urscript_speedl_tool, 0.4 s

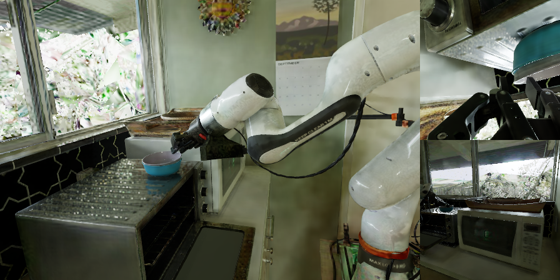R -106 200 766, -63 55 54, -73 -18 -66, 28. Camera 517, -1 22 98, 100 4 0

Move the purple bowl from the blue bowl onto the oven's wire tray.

speedl(in_tool([-0.001, 0.000, -0.001, 0.01, 0.01, -0.01]), a=5)
rq_move(255)
